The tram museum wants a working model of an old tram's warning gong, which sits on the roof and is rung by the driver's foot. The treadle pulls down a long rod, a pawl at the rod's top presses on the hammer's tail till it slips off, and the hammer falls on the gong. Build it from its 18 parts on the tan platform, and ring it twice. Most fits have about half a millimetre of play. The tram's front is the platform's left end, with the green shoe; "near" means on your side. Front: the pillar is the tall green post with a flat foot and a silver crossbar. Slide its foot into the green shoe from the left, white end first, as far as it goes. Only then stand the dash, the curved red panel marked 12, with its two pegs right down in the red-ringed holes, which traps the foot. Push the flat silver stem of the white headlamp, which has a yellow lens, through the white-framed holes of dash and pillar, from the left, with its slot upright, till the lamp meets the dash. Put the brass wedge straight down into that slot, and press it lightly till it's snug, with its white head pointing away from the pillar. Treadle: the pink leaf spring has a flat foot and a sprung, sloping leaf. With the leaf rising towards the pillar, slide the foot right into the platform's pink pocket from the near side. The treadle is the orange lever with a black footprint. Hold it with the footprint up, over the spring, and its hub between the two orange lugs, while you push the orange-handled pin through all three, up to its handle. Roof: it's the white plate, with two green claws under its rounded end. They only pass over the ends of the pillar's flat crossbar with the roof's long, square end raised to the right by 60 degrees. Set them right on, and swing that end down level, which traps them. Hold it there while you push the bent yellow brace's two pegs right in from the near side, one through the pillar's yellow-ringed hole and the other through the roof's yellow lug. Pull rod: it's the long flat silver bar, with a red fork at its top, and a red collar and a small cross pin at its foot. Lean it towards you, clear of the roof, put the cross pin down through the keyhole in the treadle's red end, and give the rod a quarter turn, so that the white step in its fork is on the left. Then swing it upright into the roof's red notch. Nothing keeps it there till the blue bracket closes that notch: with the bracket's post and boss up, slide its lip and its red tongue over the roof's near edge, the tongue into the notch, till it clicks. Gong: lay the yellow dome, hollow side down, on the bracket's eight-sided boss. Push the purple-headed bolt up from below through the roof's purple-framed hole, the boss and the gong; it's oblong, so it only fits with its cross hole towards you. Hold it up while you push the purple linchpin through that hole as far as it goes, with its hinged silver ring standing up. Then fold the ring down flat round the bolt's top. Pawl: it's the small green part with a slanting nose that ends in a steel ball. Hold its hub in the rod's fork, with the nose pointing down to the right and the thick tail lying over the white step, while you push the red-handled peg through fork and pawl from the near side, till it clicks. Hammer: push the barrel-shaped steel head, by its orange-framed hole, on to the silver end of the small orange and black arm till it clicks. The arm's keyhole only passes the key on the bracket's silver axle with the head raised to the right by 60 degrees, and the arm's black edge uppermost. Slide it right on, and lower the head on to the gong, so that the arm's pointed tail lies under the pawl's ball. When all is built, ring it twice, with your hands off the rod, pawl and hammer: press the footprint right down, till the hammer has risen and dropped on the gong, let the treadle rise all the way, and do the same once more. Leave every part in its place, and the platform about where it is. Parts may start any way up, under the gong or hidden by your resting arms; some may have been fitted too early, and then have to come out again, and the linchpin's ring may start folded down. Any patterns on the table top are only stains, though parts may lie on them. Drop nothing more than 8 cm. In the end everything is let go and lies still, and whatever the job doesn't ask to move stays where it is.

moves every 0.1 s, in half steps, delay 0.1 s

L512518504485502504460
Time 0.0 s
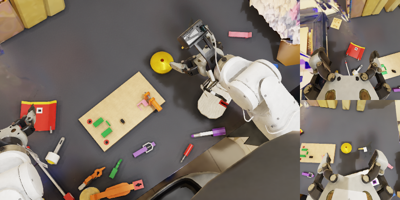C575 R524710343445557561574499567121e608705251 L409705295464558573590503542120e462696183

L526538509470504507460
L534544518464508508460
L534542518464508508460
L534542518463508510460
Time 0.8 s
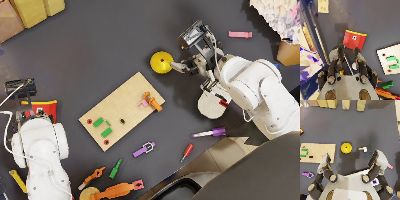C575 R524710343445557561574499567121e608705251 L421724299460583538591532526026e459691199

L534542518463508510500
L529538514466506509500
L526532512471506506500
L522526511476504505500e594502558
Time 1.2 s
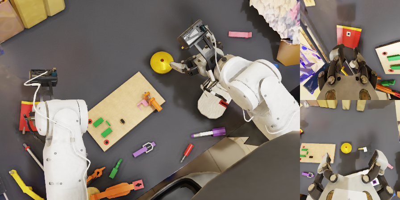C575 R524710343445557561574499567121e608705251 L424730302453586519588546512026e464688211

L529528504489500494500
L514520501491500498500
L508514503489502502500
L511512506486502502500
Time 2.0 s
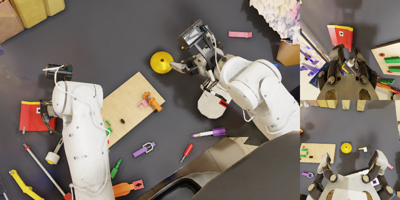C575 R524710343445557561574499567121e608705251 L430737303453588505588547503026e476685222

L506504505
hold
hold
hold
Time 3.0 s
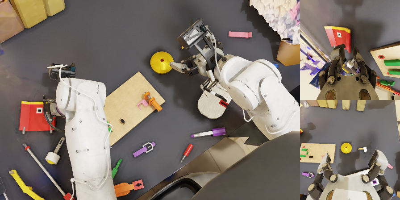C575 R524710343445557561574499567121e608705251 L430740303453588504588547501021e476683224

L488514499
L490512500
L490512500
L490512500
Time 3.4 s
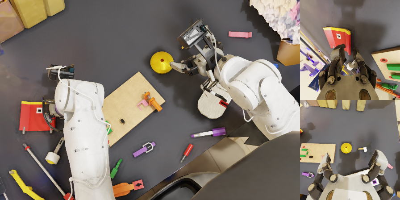C575 R524710343445557561574499567121e608705251 L429743304453588504588547501021e475682224

L488514499
L488514499
L490512500
L490512500
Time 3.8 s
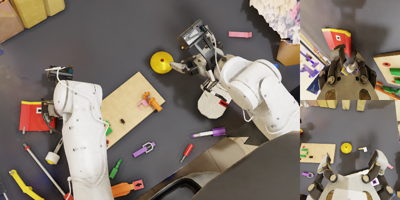C575 R524710343445557561574499567121e608705251 L427745304453588504588547501021e474682225

L490512500
L491514498
L493508500
L496504499
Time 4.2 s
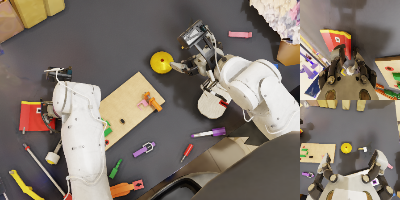C575 R524710343445557561574499567121e608705251 L426747304453588504588547501021e474681225

hold
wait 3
L496502499
L498502499501500498479
L498502499501500498479
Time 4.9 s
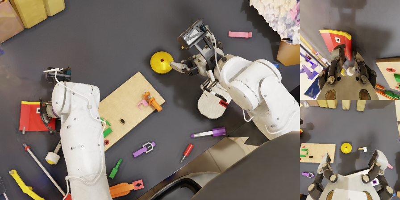C575 R524710343445557561574499567121e608705251 L425748304453588504588547501011e473681225

L500500500500500500490
L501502498500500500490
L501502498500500500490
L506486499
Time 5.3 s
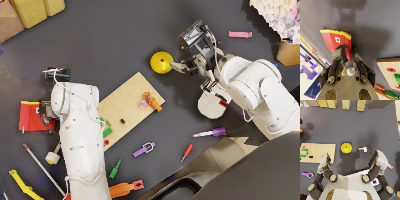C575 R524710343445557561574499567121e608705251 L425748304453588504588547502011e473681225

L508472499
L509462502
L509460502501502498491
L513450500501502498492
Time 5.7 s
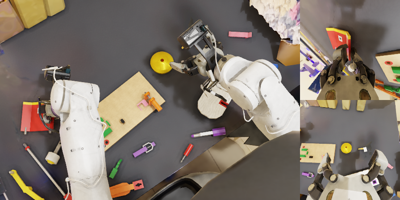C575 R524710343445557561574499567121e608705251 L427741303453588504588547501007e476682225

L514440498502500501493
L518434499502500501495
L534438498503498492495
L521464496504496495495
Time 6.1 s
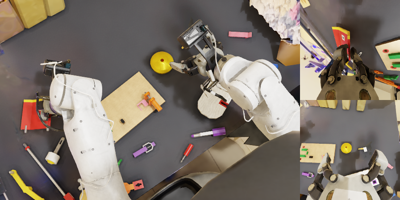C575 R524710343445557561574499567121e608705251 L429728302451587504587549499006e485682226

L510490500
hold
hold
hold
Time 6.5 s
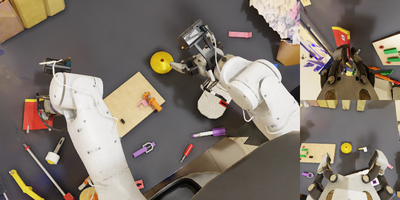C575 R524710343445557561574499567121e609704251 L431727302453588504588547502006e491681228

R524496518
R547492538
R563490549
R561490548
R561488548
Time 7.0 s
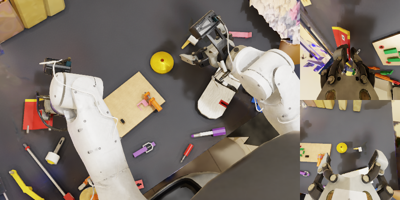C575 R534709350444557560573500568121e612703254 L431727302452588504588547502006e491681228

R556490545
R538492529
R530494523
R528494523
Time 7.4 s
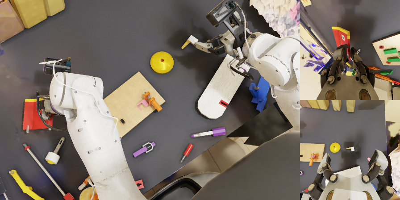C575 R542707356444557561574500568121e615702257 L431727302452588504588548502006e491681228

R529494524
R523496520
R519496514
R516496512
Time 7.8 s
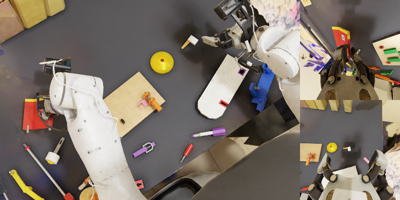C575 R547706360445557561574500567121e616701258 L431727302452588504588548502006e491681228

R514496511
R513498510
R512498511
R512498511
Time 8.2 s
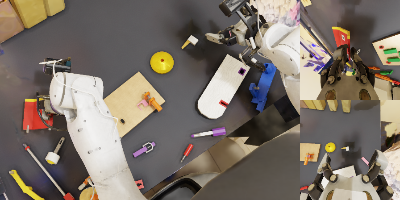C575 R549706362445557561574499567121e617701259 L431727302452588504588548502006e491681228

R508498506
R503498502
hold
hold
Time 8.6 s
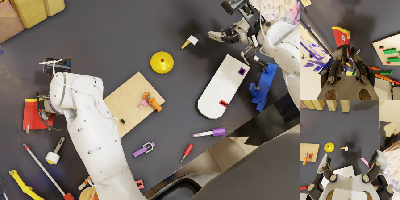C575 R550706363445557561574499567121e617700260 L431727302452588504588548502006e491681228

hold
R496500499e500500503
R482504494496494502500e498500506
R460510483492488507500e496500509
R442514474488484509500e493500512
R425518464484478511500e491500518
R413518453482474514500e489498522
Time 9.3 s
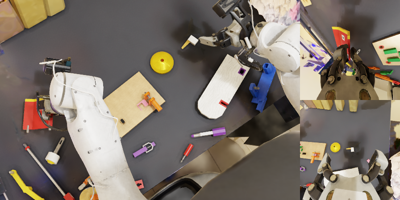C575 R539708357435558549565510575121e616700263 L431727302452588504588548502006e491681228

R404520441479470514500e486498525
R395520429475466516500e486496529
R394516418472464517500e485494534
R397514408471462516500e484494535
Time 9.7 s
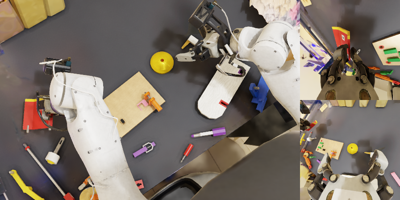C575 R518711342419555522544531584121e613699268 L431727302452588504588548502006e491681228

R403512400468460516500e480492537
R411508396465460514500e480490540
R422504394463460512500e479488542
R433500393463460512500e480486540
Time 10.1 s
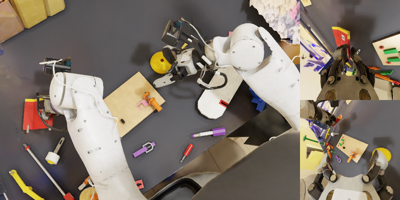C575 R500712320412545484514556581121e609697275 L431727302452588504588548502006e491681228

R447500398463464510500e482484541
R459498404461466508500e482480541
R470498413461468506500e482478541
R481498428460472503500e482478541
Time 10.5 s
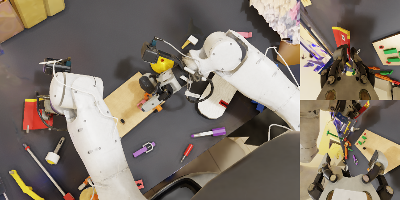C575 R491710300417528451490578562121e605694283 L431727302452588504588548502006e491681228

R489496442460476500500e483476540
R496498459461482498500e484474538
R499500474464486498500e487472538
R503502490465490496500e488472536
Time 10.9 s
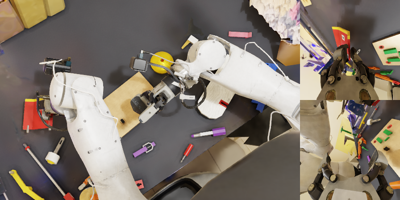C575 R489708290425510434482592535121e602689291 L431727302452588504588548502006e491681228

R505502506468494493500e488472533
R507504520470500493500e490472530
R506506532474504495500e493470530
R509508542478506493500e494472528
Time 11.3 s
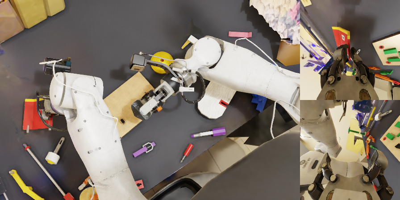C575 R490707293426495433483598511121e600684297 L431727302452588504588548502006e491681228

R510508550480510493500e495472524
R511506556482512494500e498474523
R512510557485512494500e497474520
R511506558489514494500e497476518
